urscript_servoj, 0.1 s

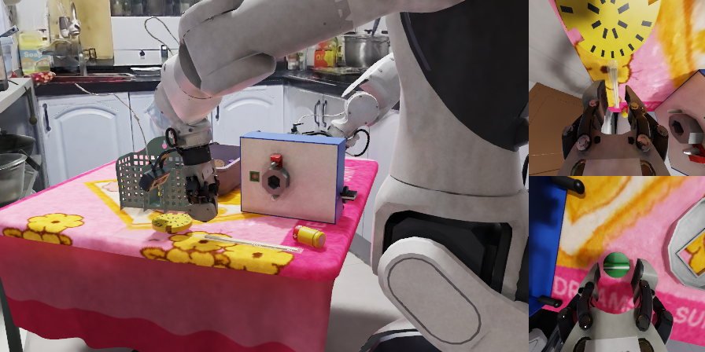R joints -8 -33 -37 -112 -2 29 17, 396 -180 20, 47 26 -84, 49 -87 0, 57. L joints 29 -63 -8 -67 -2 46 -75, 432 175 48, -17 -5 -98, 21 -98 1, 29. Camera -159 890 395, 52 -81 -28, -84 -54 0
servoj([-0.1482, -0.5782, -0.6522, -1.9494, -0.0285, 0.5132, 0.3019]) # right
rq_move(141) # right
servoj([0.5036, -1.0992, -0.1375, -1.1637, -0.0359, 0.8108, -1.3022]) # left
rq_move(197) # left

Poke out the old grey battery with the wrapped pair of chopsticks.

rq_move(139) # right
servoj([0.5037, -1.0955, -0.1348, -1.1635, -0.0364, 0.8115, -1.2975]) # left
rq_move(198) # left
